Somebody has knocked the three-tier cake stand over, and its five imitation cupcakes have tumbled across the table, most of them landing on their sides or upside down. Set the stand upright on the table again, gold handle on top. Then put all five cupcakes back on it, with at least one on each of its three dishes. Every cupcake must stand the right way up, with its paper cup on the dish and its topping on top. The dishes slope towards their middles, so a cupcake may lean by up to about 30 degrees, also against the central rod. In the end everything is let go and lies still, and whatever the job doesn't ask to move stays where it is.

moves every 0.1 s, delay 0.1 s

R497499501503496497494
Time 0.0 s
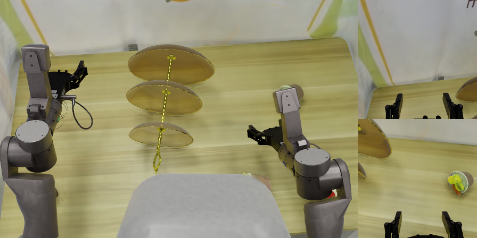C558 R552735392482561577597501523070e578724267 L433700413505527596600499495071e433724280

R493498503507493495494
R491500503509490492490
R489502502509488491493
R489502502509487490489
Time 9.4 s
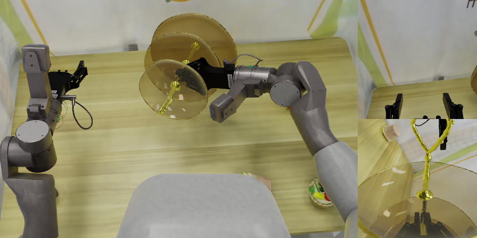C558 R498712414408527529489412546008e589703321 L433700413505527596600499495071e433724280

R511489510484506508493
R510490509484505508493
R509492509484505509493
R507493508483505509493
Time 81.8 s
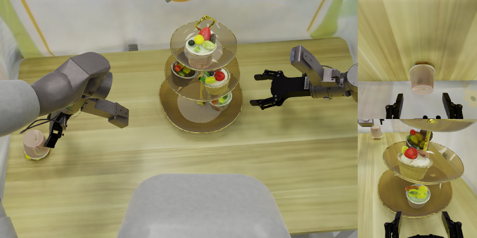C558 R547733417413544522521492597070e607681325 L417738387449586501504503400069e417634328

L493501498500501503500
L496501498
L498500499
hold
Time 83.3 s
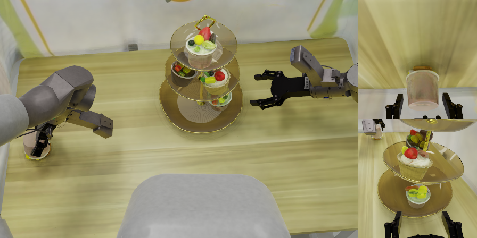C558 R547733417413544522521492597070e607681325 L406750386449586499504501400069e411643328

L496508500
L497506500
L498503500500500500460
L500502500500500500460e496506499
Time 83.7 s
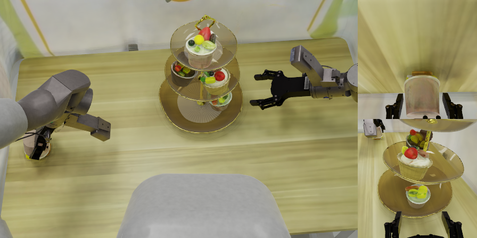C558 R547733417413544522521492597070e607681325 L405753386449586499504501400058e410646328

L500501500500500500460e496505499
L502502499500499499460
L501501499500500500460
L501500499500500500460
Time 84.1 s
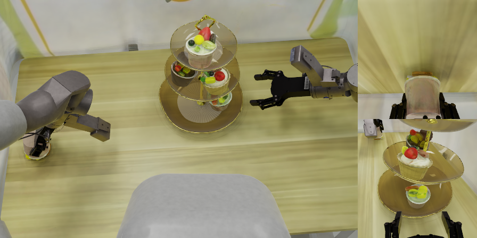C558 R547733417413544522521492597070e607681325 L405753386449586500503502400051e409646327

L501493499
L500485500
L500473501
L500465501
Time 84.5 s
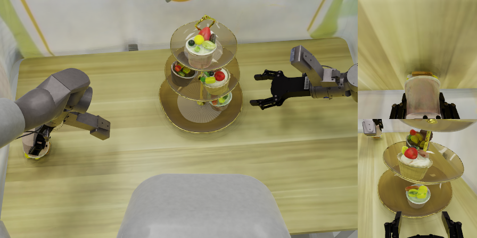C558 R547733417413544522521492597070e607681325 L405748386449586499503501400051e409644327

L500476502
L500491502
hold
hold
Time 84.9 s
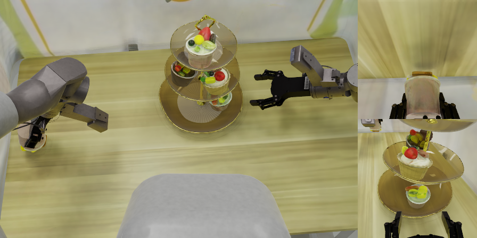C558 R547733417413544522521492597070e607681325 L405741386449586500503502400051e408640325

hold
L512502508503498496490
L524503518507496493490
L519501516506496494490
L520501515506496494490
L525502520508495492490
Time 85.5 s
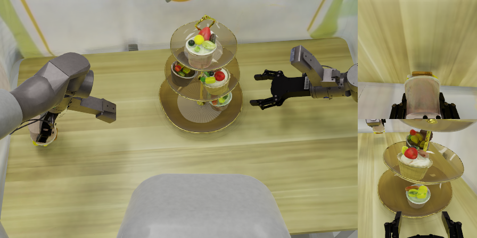C558 R547733417413544522521492597070e607681325 L412742392456590505509510401051e409642326

L529502522509495492490
L529502521509494491490
L531502521509494490490
L527501519508494492490
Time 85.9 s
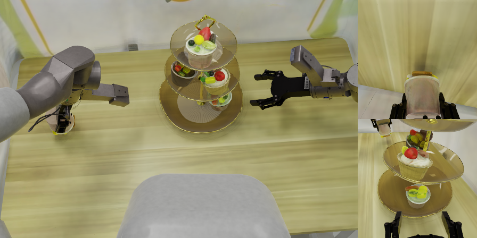C558 R547733417413544522521492597070e607681325 L424743402466593514518521404051e410647328

L528501520508494491490
L530501522510493490490
L524500517508494492490
L525501516508493491490
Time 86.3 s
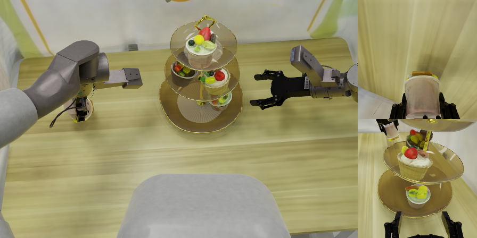C558 R547733417413544522521492597070e607681325 L434743409475594523529530409051e411652329

L527500521510491489490
L519501513506494492490e503510502
L518501512507494492490
L519498519511491491490
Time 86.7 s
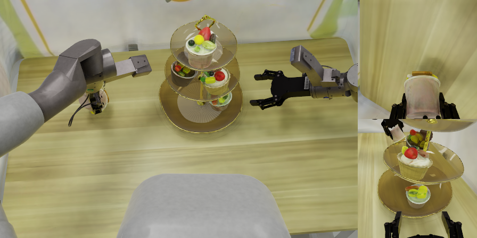C558 R547733417413544522521492597070e607681325 L442742417483593533541537417051e412659329

L522500519512489489490
L520502516511489489490
L517502513511490489490
L516502511511490489490
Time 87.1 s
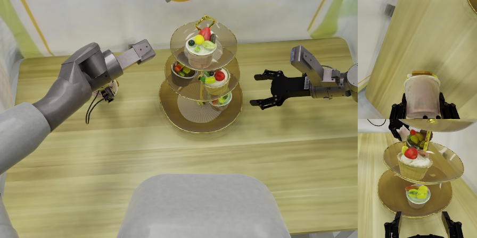C558 R547733417413544522521492597070e607681325 L449741425489587548558544432051e412670327

L512502509510490489490e500529491
L510503508510490489490e501527491
L507501509512489491490
L505503506512489490490
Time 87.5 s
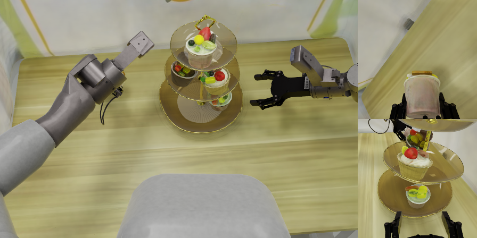C558 R547733417413544522521492597070e607681325 L451740430492579561573547450051e413683323

L507504503512489489490
L503504502512489490490
L503505499512489490490e503524484
L501505498513489491490e502521484
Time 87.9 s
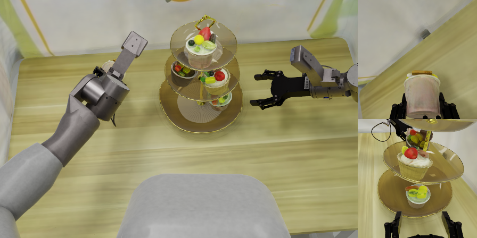C558 R547733417413544522521492597070e607681325 L452741432491567574586543472051e415695317

L498505496513489492490
L498507494513489492490
L498507492513489492490
L497508490513489492490
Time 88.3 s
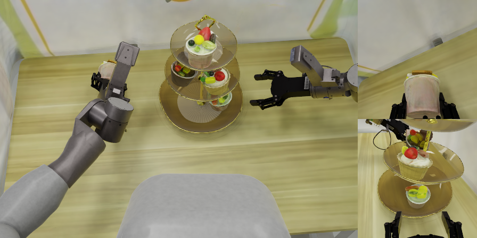C558 R547733417413544522521492597070e607681325 L451741431484551584592538495051e416704310

L496509488513489492490
L496510487513489492490
L496511485513490492490
L495514484513490493490
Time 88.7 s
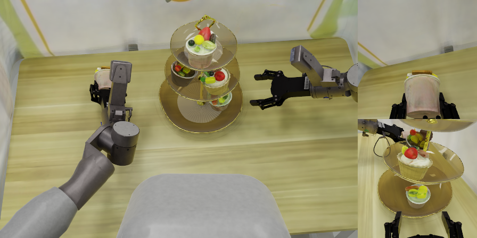C558 R547733417413544522521492597070e607681325 L449743427476535591595526516051e420711303

L495518487509492495490
L498519491504495497490
L498515495502497498490
L499511496502498499490
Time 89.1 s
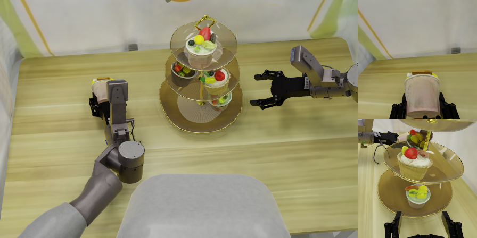C558 R547733417413544522521492597070e607681325 L447748423470527591595519526051e423715299

L499508497
L500508498
L500508499
L500509499
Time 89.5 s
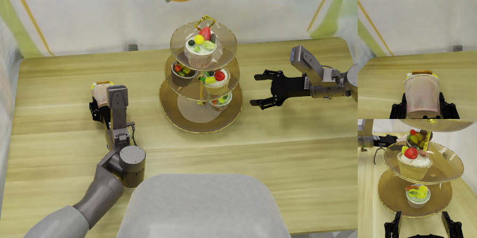C558 R547733417413544522521492597070e607681325 L447751422469526591595518527051e424715299

L500509500
L500505500
L500502500
hold
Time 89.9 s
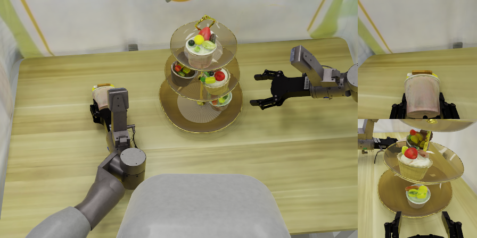C558 R547733417413544522521492597070e607681325 L447753422469526591595518527051e425716299

hold
L500503500
L500506500
L500505499501500500520
L501502499500500500520
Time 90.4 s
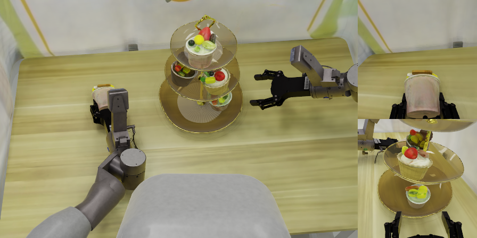C558 R547733417413544522521492597070e607681325 L447754422469526591595518527052e425716299

L501501498500500500517
L501500498
L503499492
L504497487
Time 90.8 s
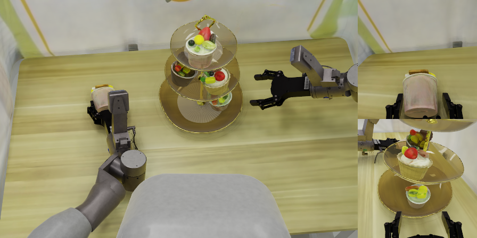C558 R547733417413544522521492597070e607681325 L448754421469525592595518527069e425716297

L506496482
L507495479499500499500
L507489477494502496500
L505483477489503493500
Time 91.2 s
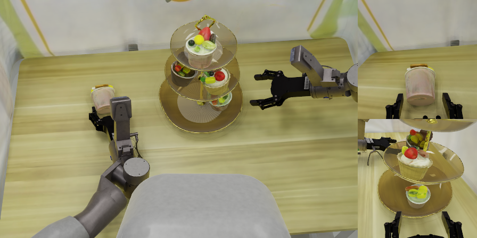C558 R547733417413544522521492597070e607681325 L451752413470530591595517525069e422717294

L499477487487504491500
L498478495486504490500e489497494
L495478502486504490500e495498501
L495480504486503489500
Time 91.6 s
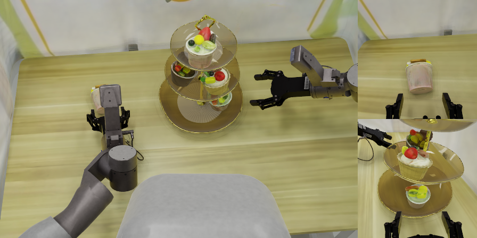C558 R547733417413544522521492597070e607681325 L451746409481553583598509516069e417715292

L493482509486503491500
L492483513485502492500
L493487516484501492500
L493489517486501492500
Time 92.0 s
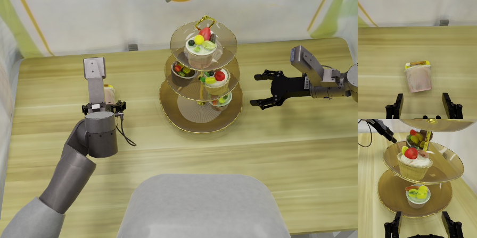C558 R547733417413544522521492597070e607681325 L449741412493572569599499511069e418713299

L494493512491500495500
L495496510492499497500
L498499508490500496500e499481523
L497497509491500496500e493477524
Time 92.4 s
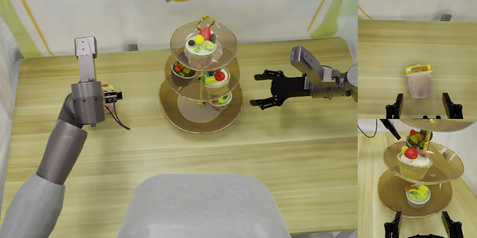C558 R547733417413544522521492597070e607681325 L449741416500582557599493511069e422708308

L492496510490499498500
L495498508487499497500
L498497507491499497500
L498497505490498497500e496474520
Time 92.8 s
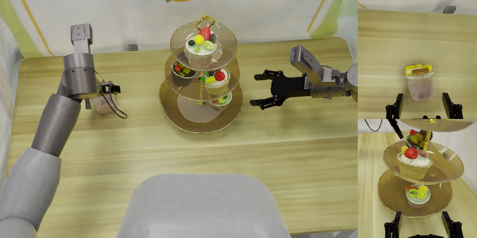C558 R547733417413544522521492597070e607681325 L447740418502589545599491513069e422699318

L499499502486498495500e492462525
L491496503484496497500
L491496502484495497500
L491497502491497500500
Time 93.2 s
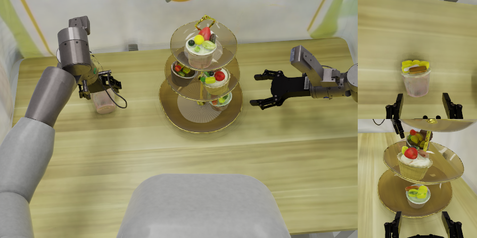C558 R547733417413544522521492597070e607681325 L448740418510597524597485519069e421687325

L493497503498499502500
hold
hold
hold
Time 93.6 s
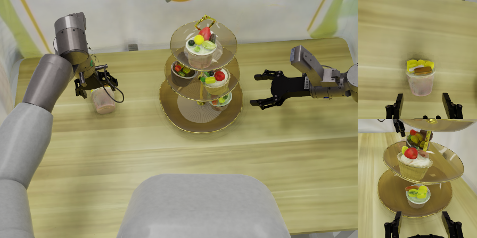C558 R547733417413544522521492597070e607681325 L446740418508597523597487521069e422682328

hold
L500509502500501496500
L499518505500501493500
L497526504499500494500
L499528504499500495500e500495502
L503526504499500497500e502493504
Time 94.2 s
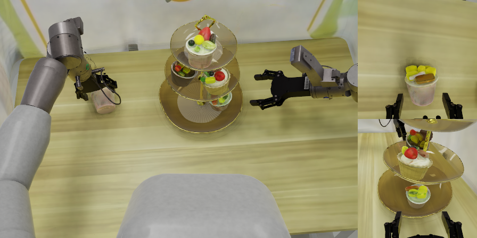C558 R547733417413544522521492597070e607681325 L448748421518596523596477519069e423682329

L496522504
L500516503
L503513502
L501509502
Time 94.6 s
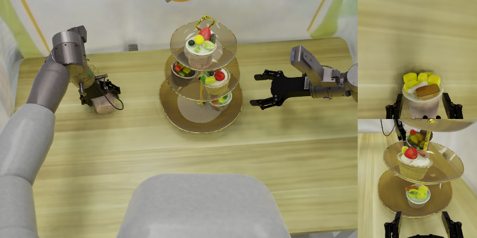C558 R547733417413544522521492597070e607681325 L447755422517596523596479519069e425680330

L501506501
L500502501500500500460
L500501501500500500460e497496501
L500500501500500500460e496496500
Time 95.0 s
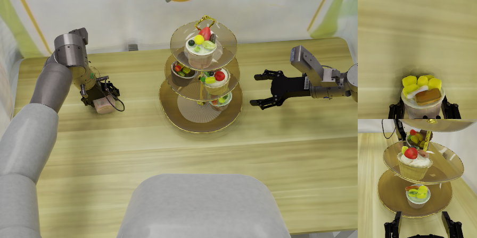C558 R547733417413544522521492597070e607681325 L448757423517596522596478519053e426680331

L498500500500500501460
L498500500500499500460
L499500500501499500460
L500493500
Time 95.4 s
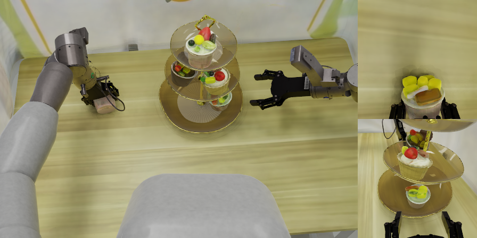C558 R547733417413544522521492597070e607681325 L447757423516596523596479519053e426679331

L501485499
L501473501
L501464502
L501475503
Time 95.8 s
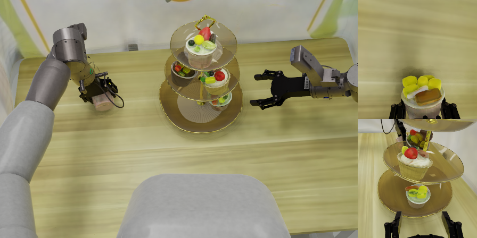C558 R547733417413544522521492597070e607681325 L447748422516596522596480520053e423678330

L501490502e496492501
Le497495501
L498499500
hold
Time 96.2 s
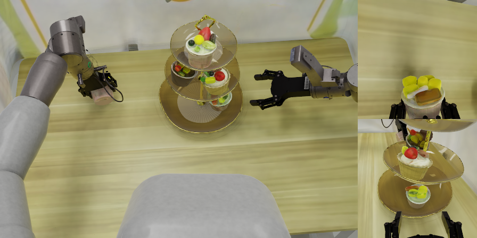C558 R547733417413544522521492597070e607681325 L447746422516596523596479519053e422676330

hold
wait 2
L508500499503501501490
L516501498507502504490
L527503494511505506490
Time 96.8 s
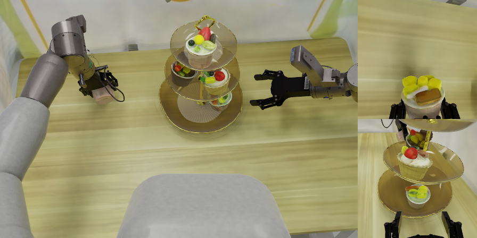C558 R547733417413544522521492597070e607681325 L450745423514595528596481518053e420678329

L533504491514506508490
L536502485514506507490
L537501481514507507490
L525501486510505505490
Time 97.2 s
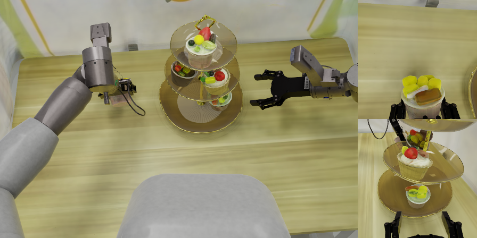C558 R547733417413544522521492597070e607681325 L462745420506588546599489508053e415685324

L524500483509505503490
L523496481512505504490e490507491
L525498480510506504490e493505493
L525498478510506504490
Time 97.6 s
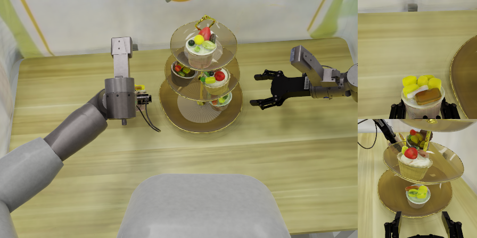C558 R547733417413544522521492597070e607681325 L472744413505581558600494500053e412689320

L524495476512505503490
L525497474510506502490
L525496475511506502490
L525494475513506502490
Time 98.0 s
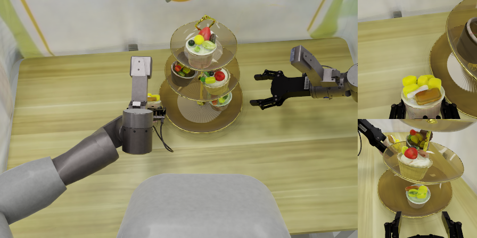C558 R547733417413544522521492597070e607681325 L480740406505570571600499494053e411692317

L523497476510506501490
L523498477511506500490
L526495478516506500490
L530499478517508499490
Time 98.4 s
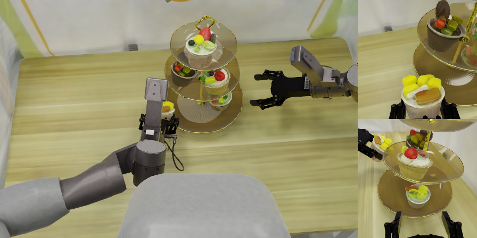C558 R547733417413544522521492597070e607681325 L490737398510554584599503486053e411696314

L531502482516508499490
L529505494516507498490
L530508503516507498490e517520492
L521513516511504499490e519518495
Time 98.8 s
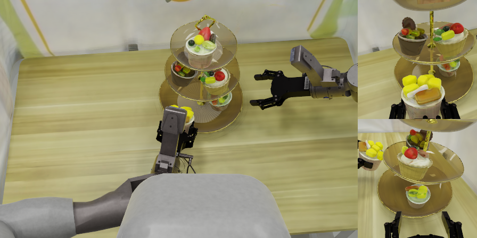C558 R547733417413544522521492597070e607681325 L502736396521530593597505476053e415701312

L516519524505502499490
L508510522503500500490
L505509519
L505510519
